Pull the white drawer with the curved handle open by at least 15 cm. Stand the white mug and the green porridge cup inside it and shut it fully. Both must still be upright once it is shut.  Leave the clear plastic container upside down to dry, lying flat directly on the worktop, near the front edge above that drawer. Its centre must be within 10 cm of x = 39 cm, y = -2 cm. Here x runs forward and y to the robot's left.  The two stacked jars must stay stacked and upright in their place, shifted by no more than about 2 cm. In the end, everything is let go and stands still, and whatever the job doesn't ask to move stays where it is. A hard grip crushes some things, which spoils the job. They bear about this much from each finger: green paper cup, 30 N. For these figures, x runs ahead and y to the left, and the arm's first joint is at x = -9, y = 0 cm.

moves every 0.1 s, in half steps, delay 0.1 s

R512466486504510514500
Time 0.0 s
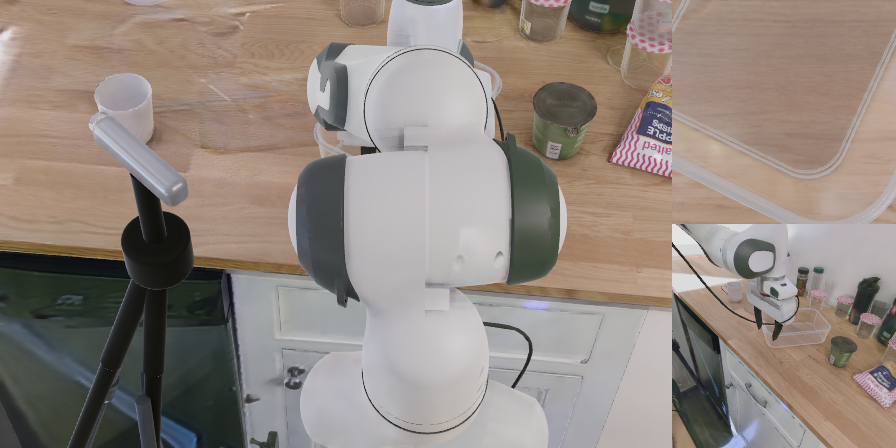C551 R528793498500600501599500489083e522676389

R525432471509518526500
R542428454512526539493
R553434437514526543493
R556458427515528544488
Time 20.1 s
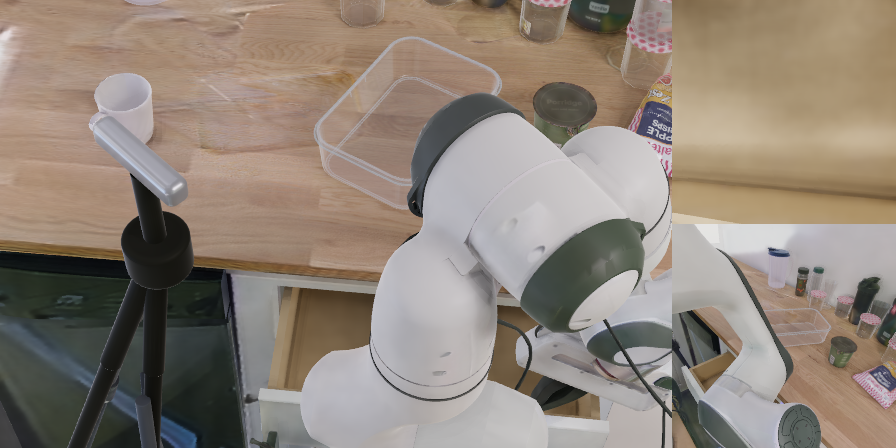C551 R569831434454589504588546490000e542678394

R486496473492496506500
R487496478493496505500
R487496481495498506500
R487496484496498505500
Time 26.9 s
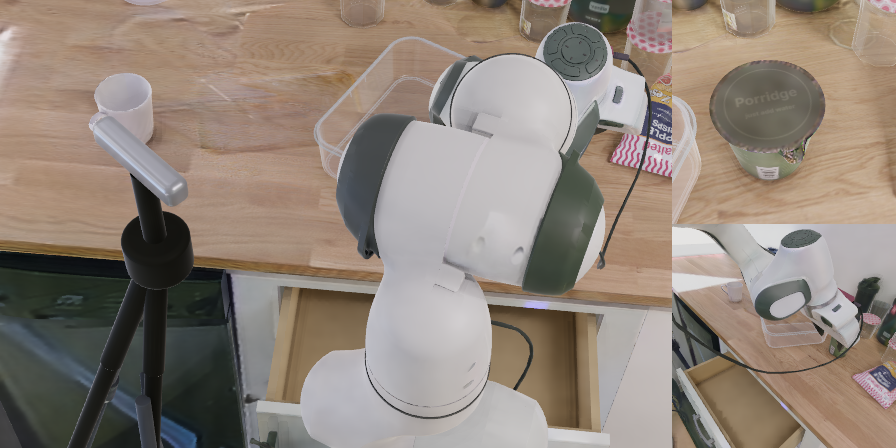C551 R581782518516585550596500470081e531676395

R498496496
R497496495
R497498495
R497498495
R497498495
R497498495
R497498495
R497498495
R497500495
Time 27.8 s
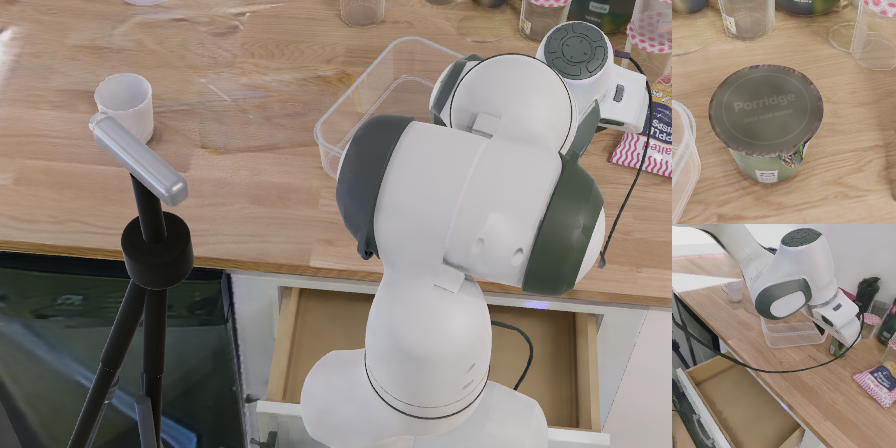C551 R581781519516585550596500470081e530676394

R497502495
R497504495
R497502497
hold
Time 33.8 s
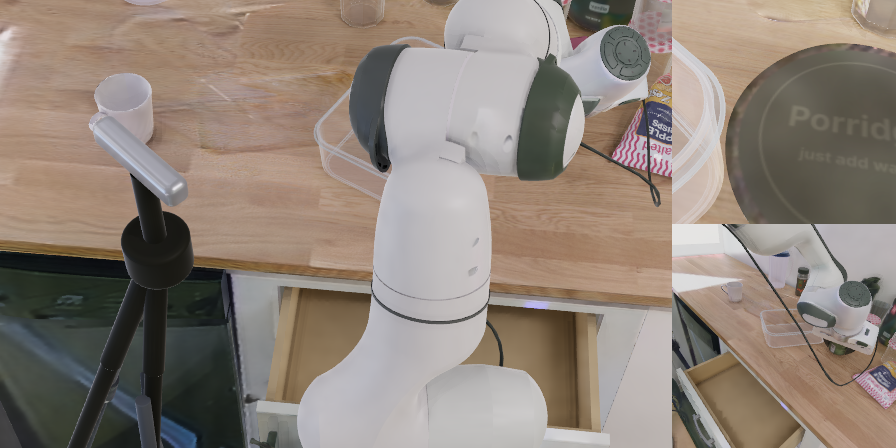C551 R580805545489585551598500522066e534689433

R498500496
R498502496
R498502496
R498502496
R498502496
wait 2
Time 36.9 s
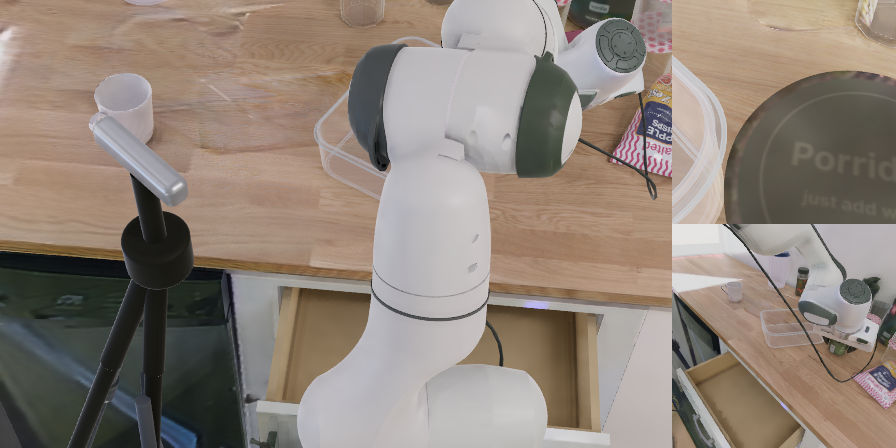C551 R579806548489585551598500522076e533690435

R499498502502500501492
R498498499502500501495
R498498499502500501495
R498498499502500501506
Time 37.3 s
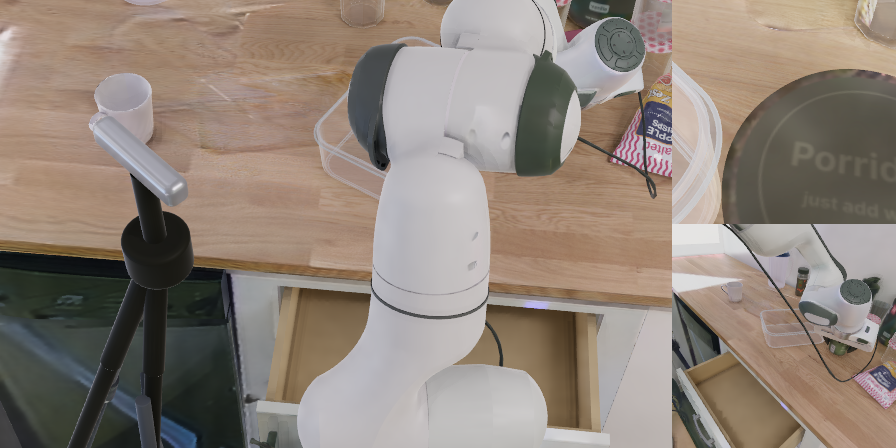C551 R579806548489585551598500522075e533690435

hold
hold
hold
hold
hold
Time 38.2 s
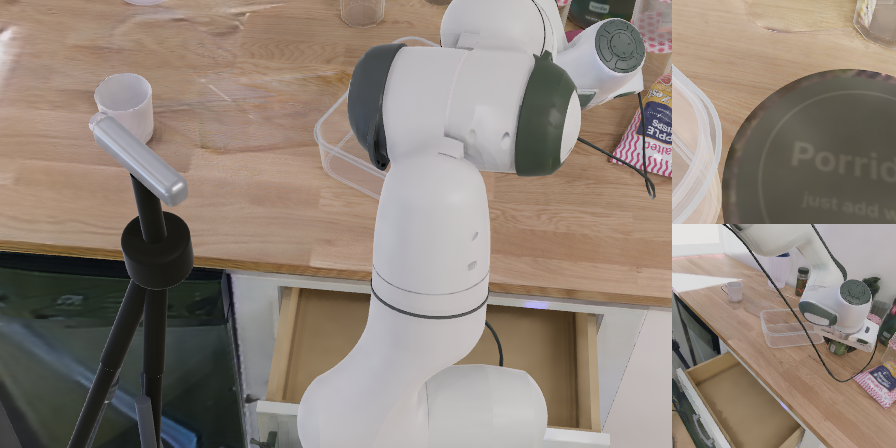C551 R579806548489585552598500521075e533690435

hold
hold
hold
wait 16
R500468487500494500500
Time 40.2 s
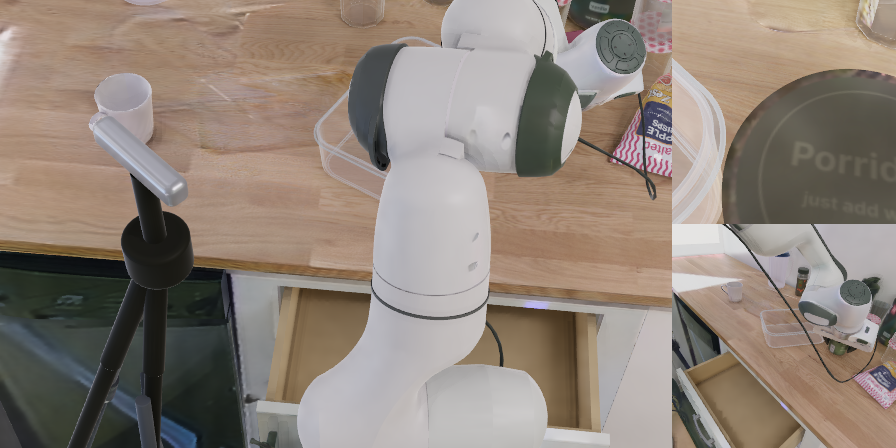C551 R579806548488585552598500522075e533690434

R499436476500488500500
R497426451498476499500
R498424425497466500500
R498442422497468500500
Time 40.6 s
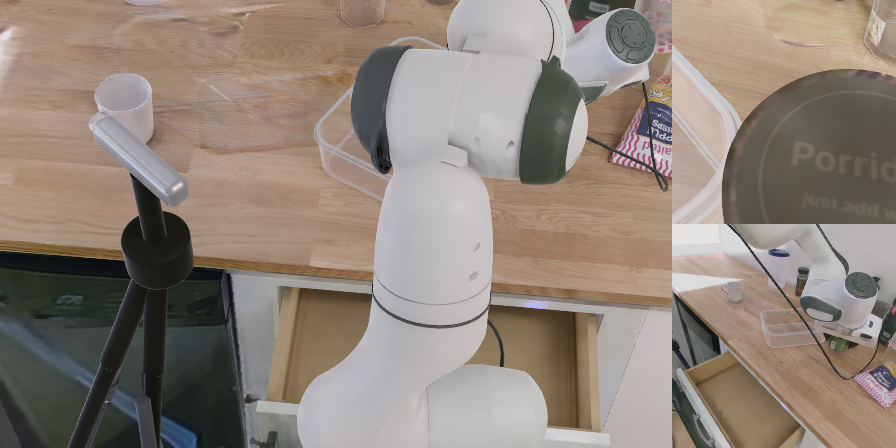C551 R578797545483585551595500532075e535687428

R498460409497466500500
R495474404498462499500
R494484411497464497500
R497490408497464497500
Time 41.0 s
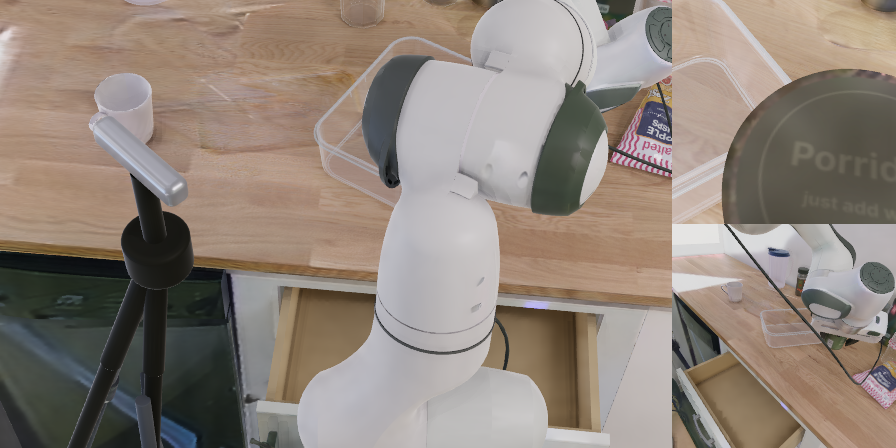C551 R577792532473584547587501548075e537682418

R498494404497464497500
R499496405497466497500
R500498401498464499500
R500498398498464499500
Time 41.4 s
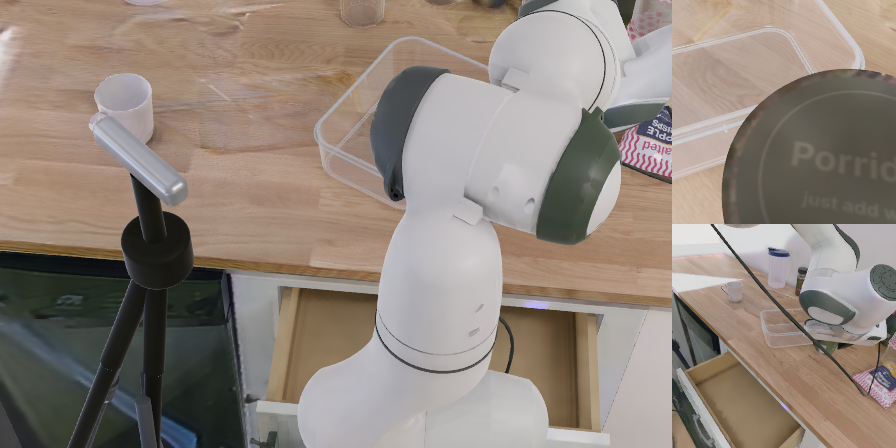C551 R576791519465584541577501564075e538680409

R500498403500466497500
R502498402498466496500
R501498399498464496500
R502498405498466496500
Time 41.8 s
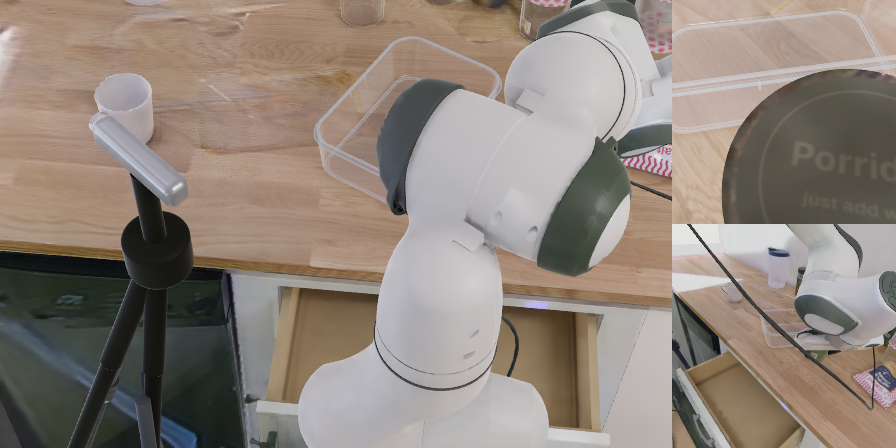C551 R575791507459584535565500576075e538678403

R504498402497466497500
R506498400497464497500
R508500404498466496500
R508502404498466496500
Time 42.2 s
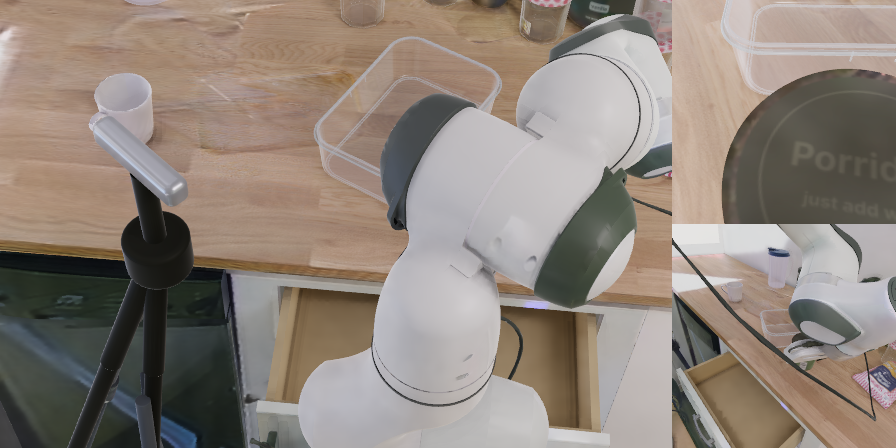C551 R574791492453584526549500587075e538677396

R507506401498466496500
R507508401498468496500
R509510400498468496500
R510512398497468497500
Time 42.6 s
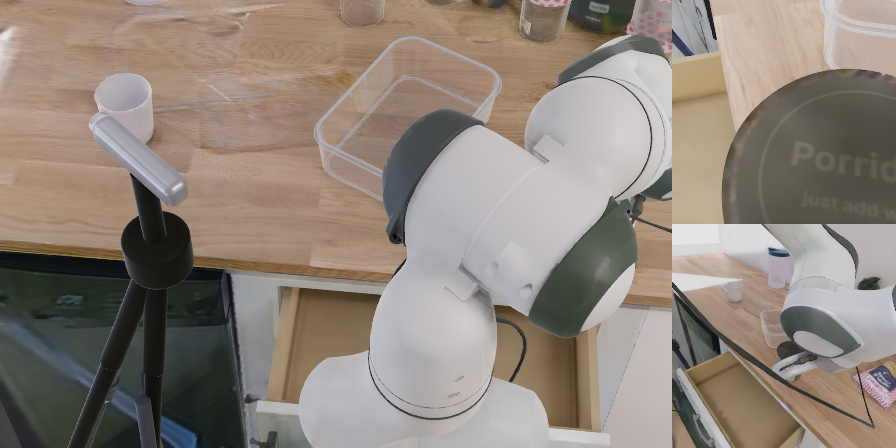C551 R573792477448584516530500596075e538677389

R509514403498470499500
R511510425498478496500
R513510435498482496500
R514508443498484496500
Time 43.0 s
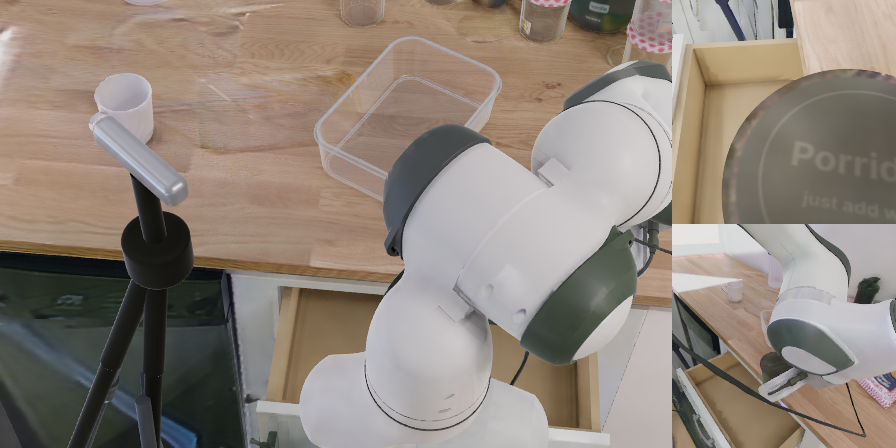C551 R572794464446584509515499599075e537677384

R515508448498486496500
R516506453498490496500
R516506459495492496500
R517504467495494496500
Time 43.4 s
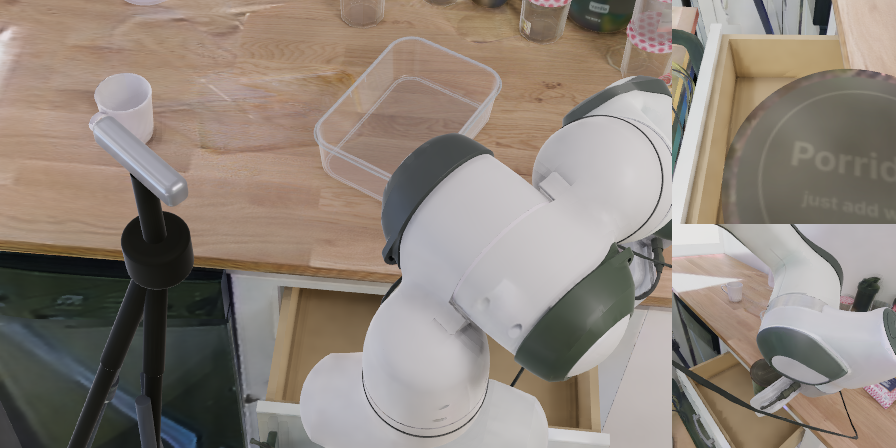C551 R571796458446584505507499600075e537677381

R519502471495494496500
R520502473497496495500
R520502473497496495500
R519502471498496496500
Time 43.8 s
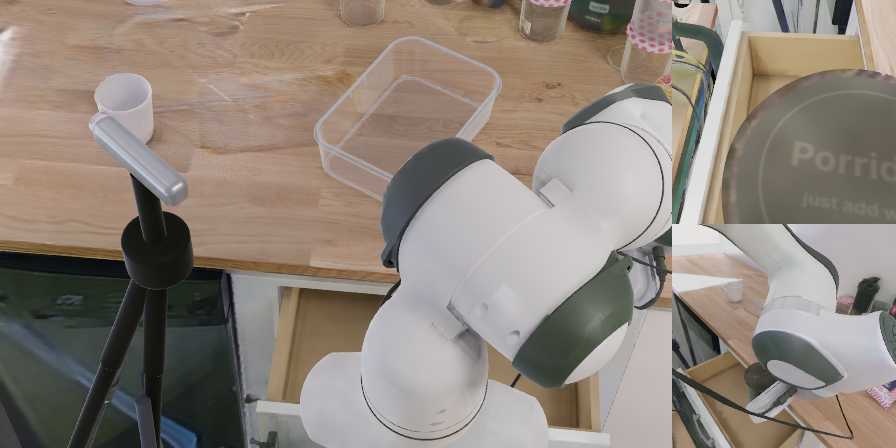C551 R571797455446584502503499600075e536677380

R519500477
R520498483
R520498488495502496500
R521498491495502496500
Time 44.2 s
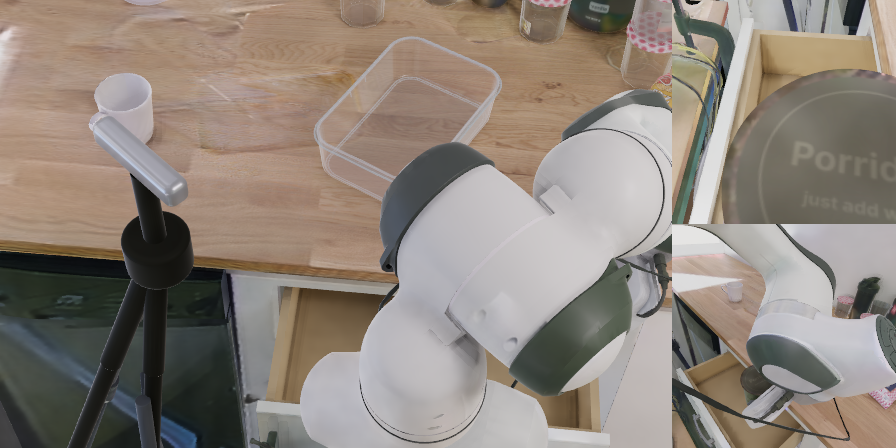C551 R570797453445584502501498600075e536678379

R522498492495502496500
R522498492495504496500
R519496496495504496500
R516496500497504497500
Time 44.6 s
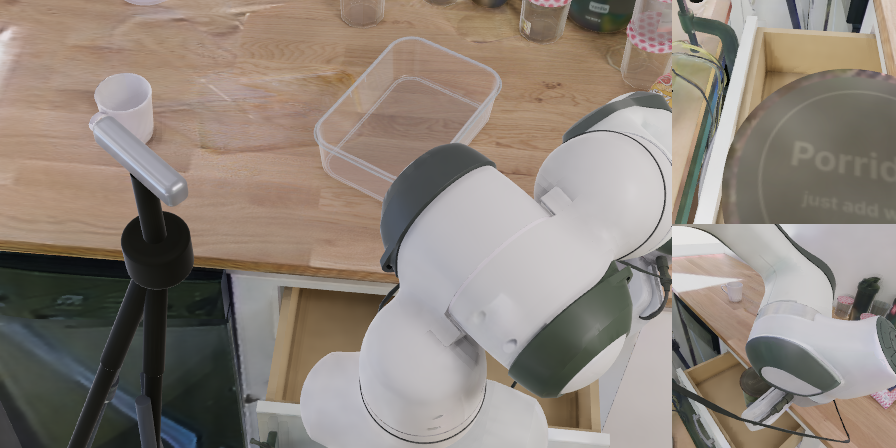C551 R572797451446584501501499600075e536678379

R512494505
R506496505
R502498504
hold
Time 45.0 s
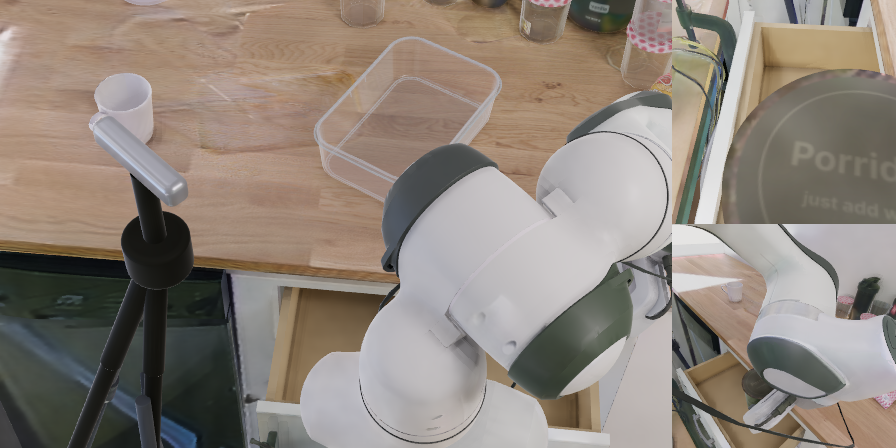C551 R573797452447585502503499600075e536678379

hold
hold
hold
hold
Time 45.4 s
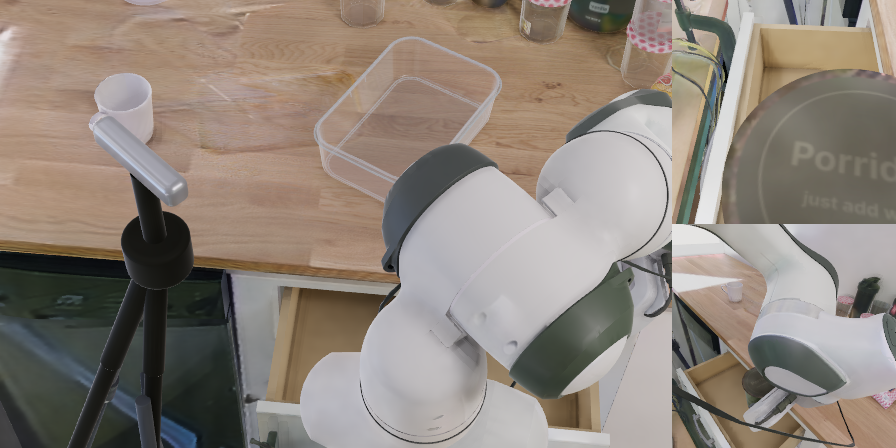C551 R573797452447585501502500600075e536678379

hold
hold
R501526496498516499500
R502552491498532499500
R503576487501548498500
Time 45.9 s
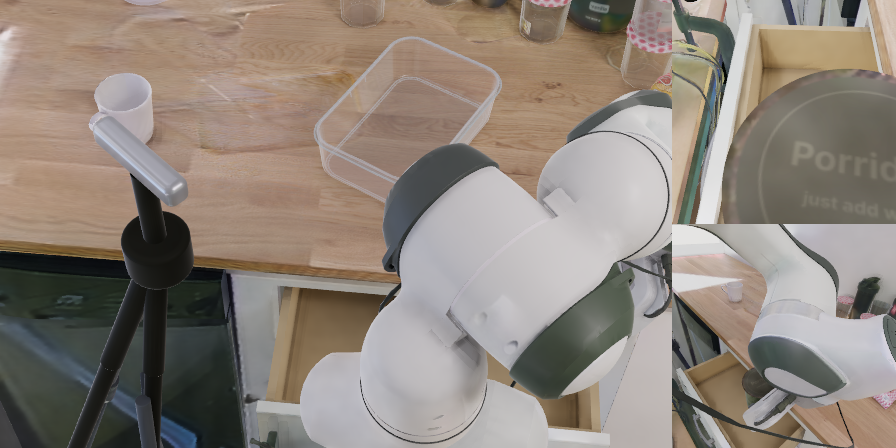C551 R573798451447585502507502600075e537678379

R500590487503556500500
R497596485504562498500
R497594485504562498500
R499594486503562497500
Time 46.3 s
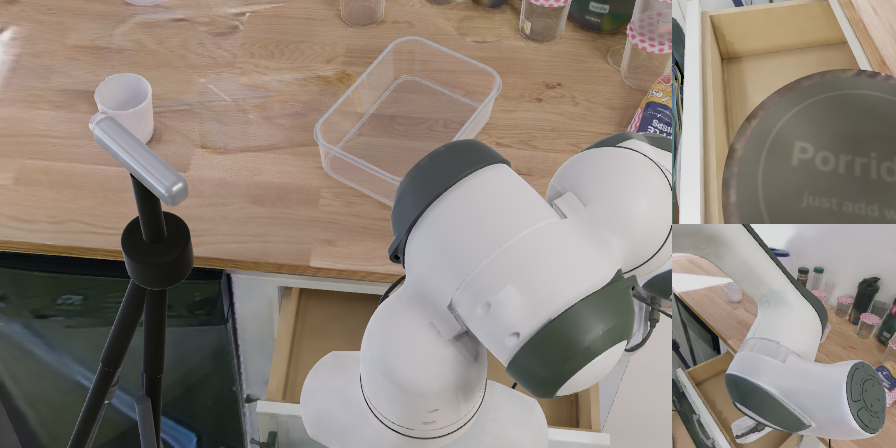C551 R574810449449585516533502594075e538678380

R499592486503562497500
R495592490501558498500
R491594495500552497500
R483596504500544494500
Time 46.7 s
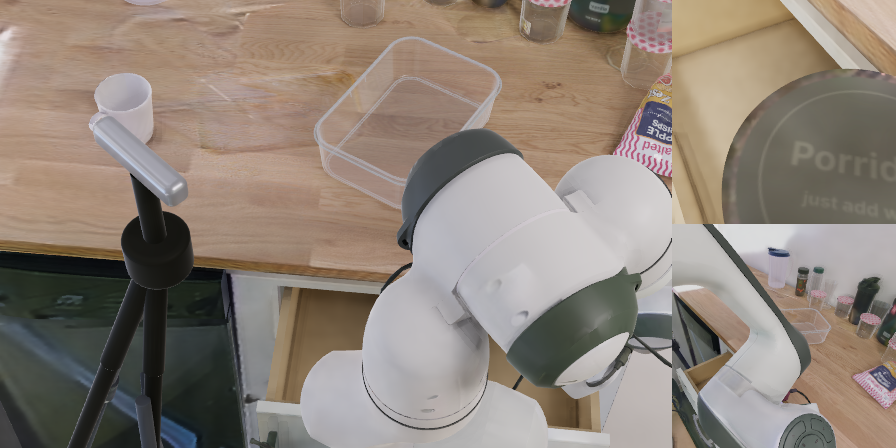C551 R573821449455583532560501580075e540678385

R479600509498538493500
R475602508494534492500
R476604503492530491500
R473596498489530491500
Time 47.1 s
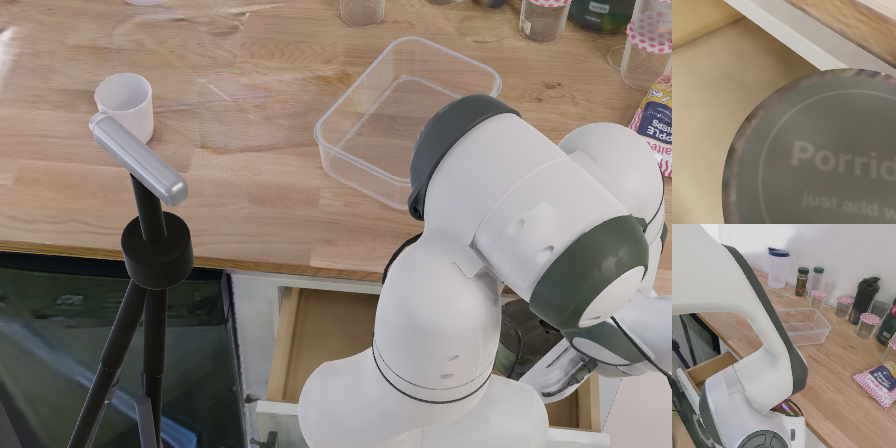C551 R567833455461581543575501566075e542679398

R471586497489528491500
R464572499489530491500
R456558502491530489500
R451548503491530489500
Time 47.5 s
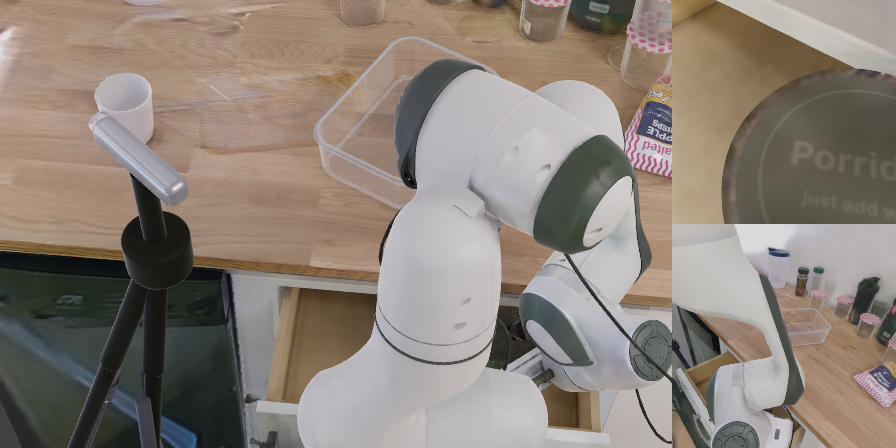C551 R560842459468582548585502553075e540681414

R450542494489526491500
R459534484491520492500
R465532476491518492500
R475528471491516492500
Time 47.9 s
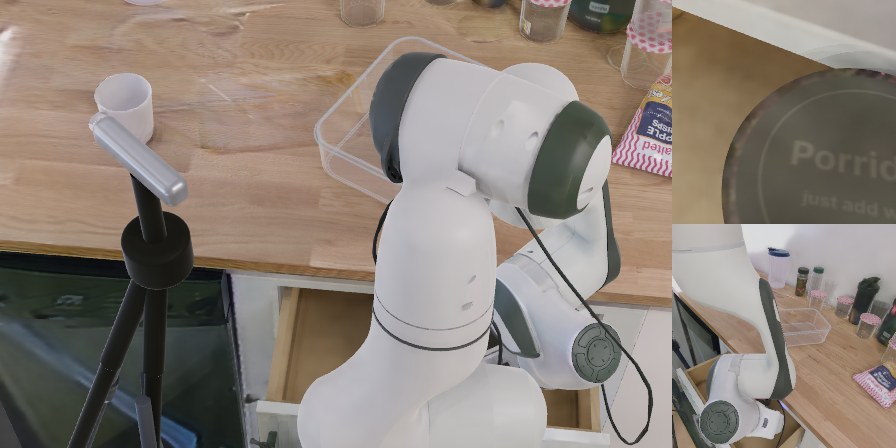C551 R553845464474582551590501543075e537683420

R478526471491514492500
R479524472490510494500
R482522472490506494500
R485524471490504494500
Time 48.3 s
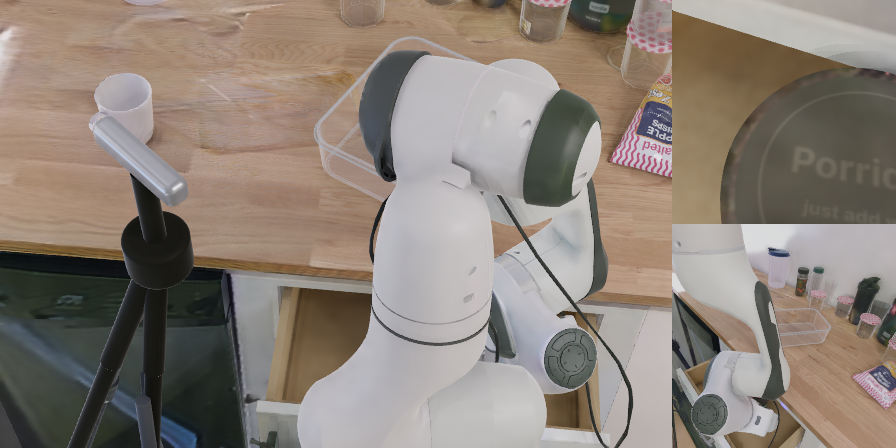C551 R550847465478582552593502536075e535684423

R488526471491504492500
R490528471492504494500
R493528471492502494500
R496524471492502494500
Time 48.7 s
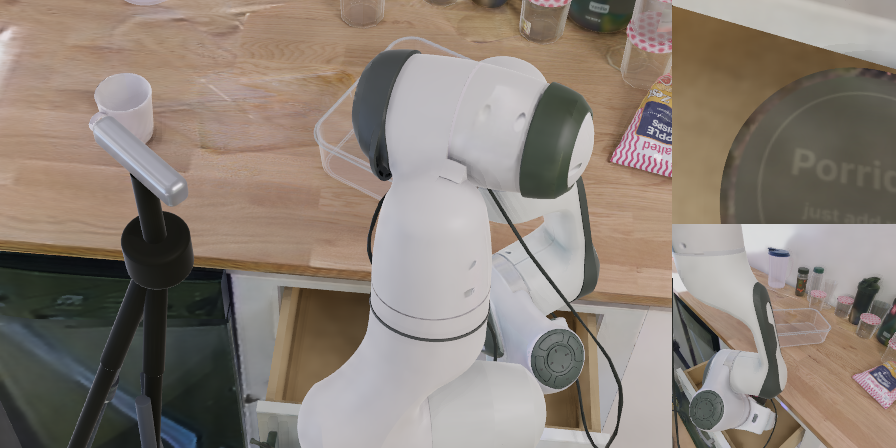C551 R548849465480583552594502534075e534685425

R500520472492500494500
R499518473494500495500
R499516473494500495500
R499514470494500495500
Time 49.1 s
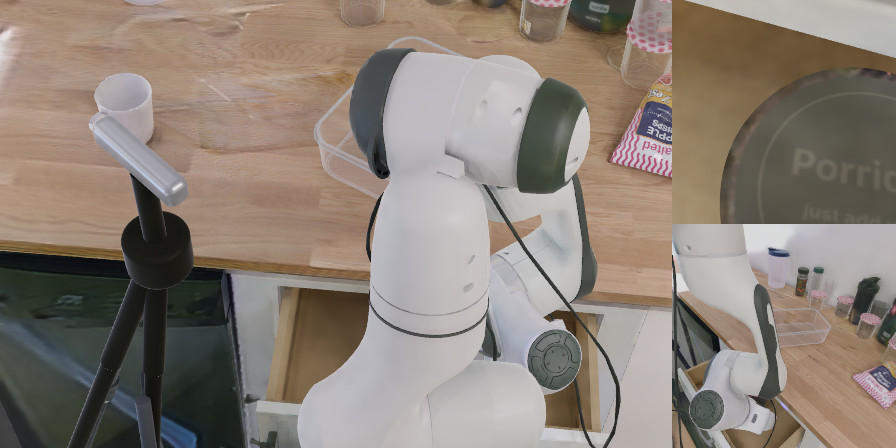C551 R548850465480583552594501534075e533686427

R499512473494500495500
R499508476495500496500
R501504483
R503500490
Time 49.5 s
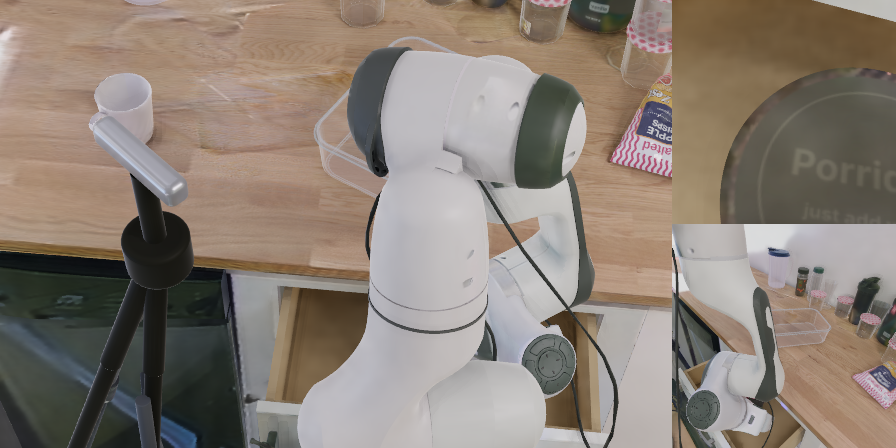C551 R547852462481584550594500534075e533686429

R503498490
R503498490
R503498490497502500514
R503498490497502500508
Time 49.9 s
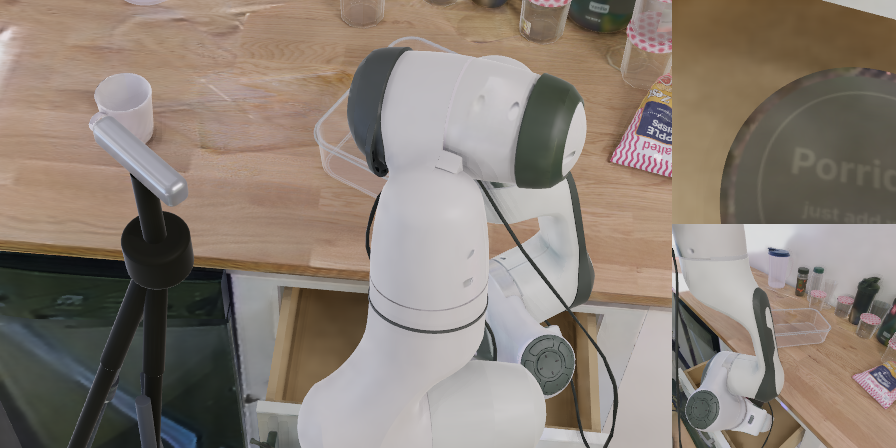C551 R548852462482585550594500534077e533686429

R501496496500500500505
R499494507
R498494512
R498494512
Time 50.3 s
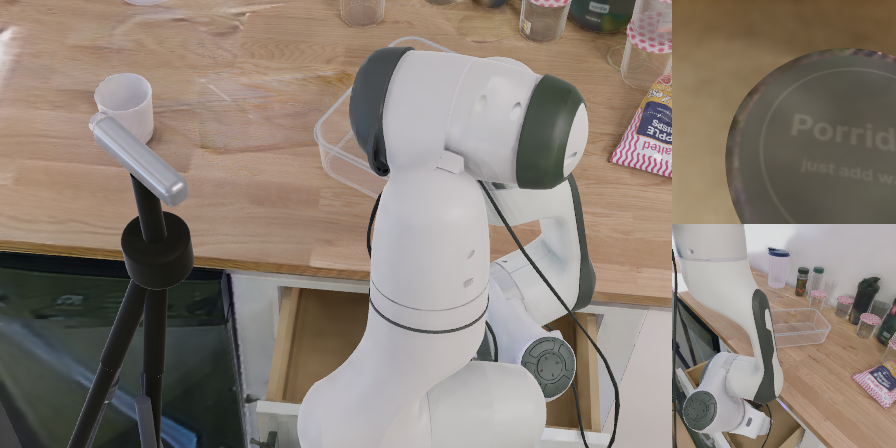C551 R548852460482586549594500534081e534686428

R499486507502496501500
R502482504502492501500
R508466494502480501500
R513450485502472501500
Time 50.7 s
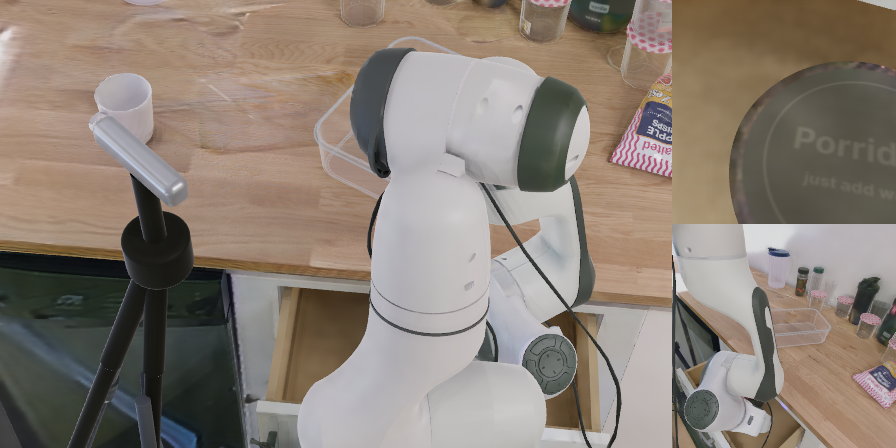C551 R548851461480585548592500539081e534685425

R523438475500466503500
R527430471502462504500
R531426469503458503500
R533426467503456503500
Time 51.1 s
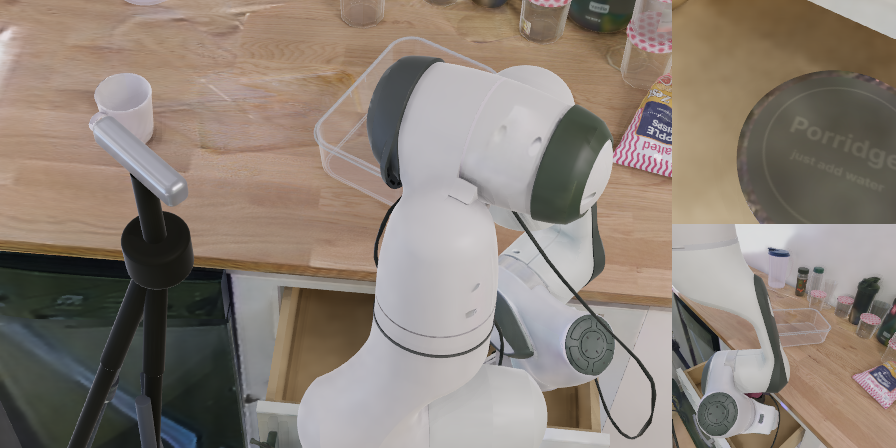C551 R553843457470586541581500559081e538681413

R536422470503456503495
R539418473502456504495
R543410476502458504492
R544404479502456507492
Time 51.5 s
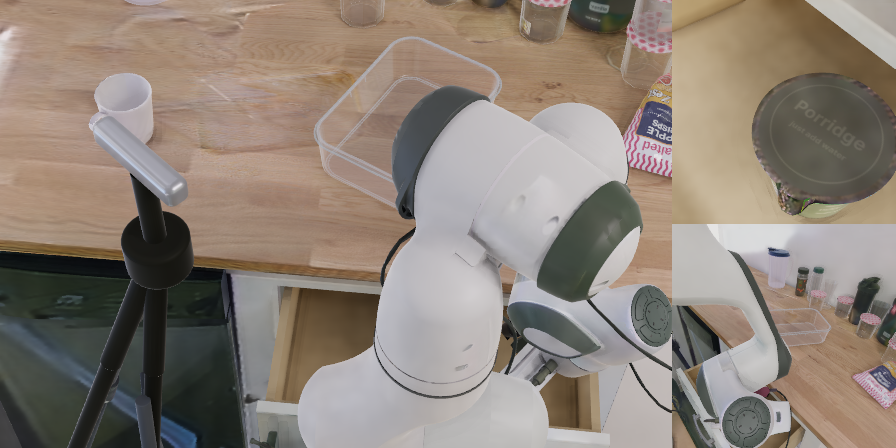C551 R560834453462586534565499576076e540678397

R533396486501456508492
R525394492498456509492
R502394501494454508492
R481394507492452506492
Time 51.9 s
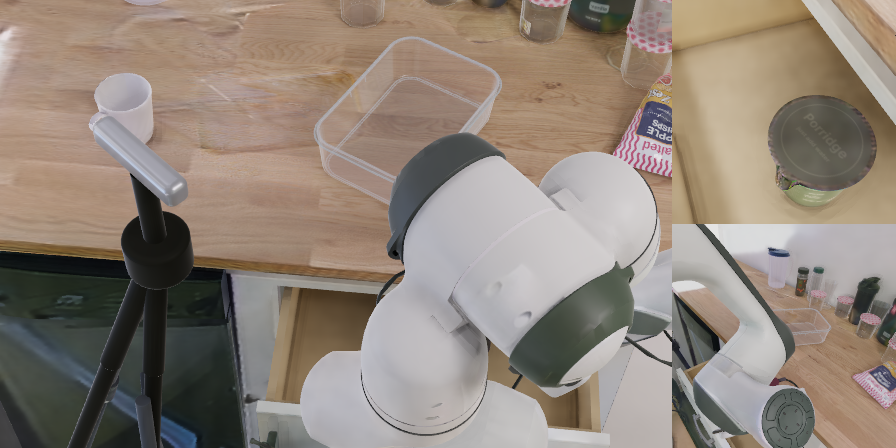C551 R567819452455585526544496590065e537678380

R465394510490450505492
R458392509488450505492
R467424501488466505492
R478458495486482504492
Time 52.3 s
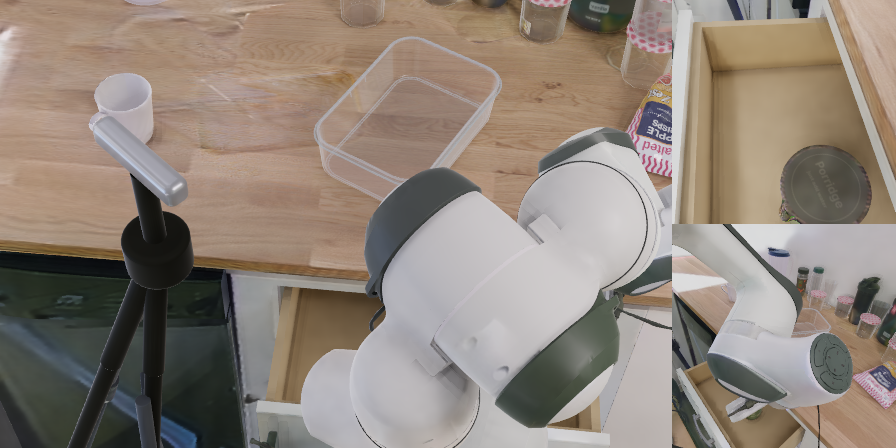C551 R563801456449585514517494598052e532678372

R486486488486494504492
R487502484485498506492
R487504484485500506494
R486504486485500506500
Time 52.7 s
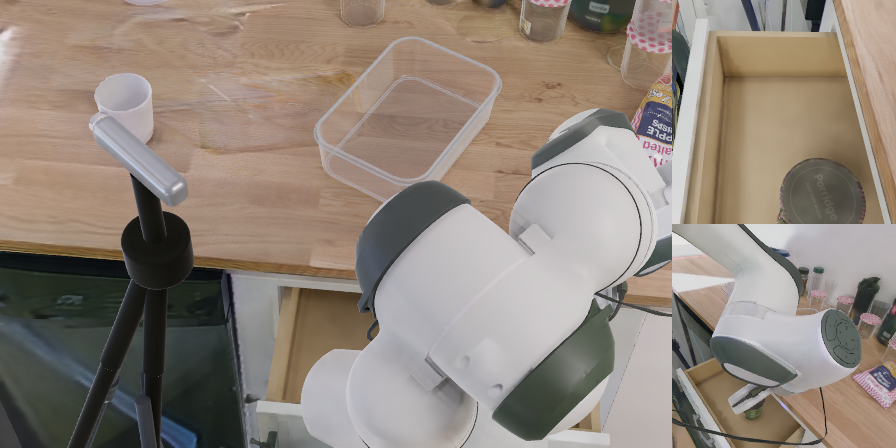C551 R563799456450585513514494599042e531679370

R491504489488500505500
R495504496492500504500
hold
R504504501
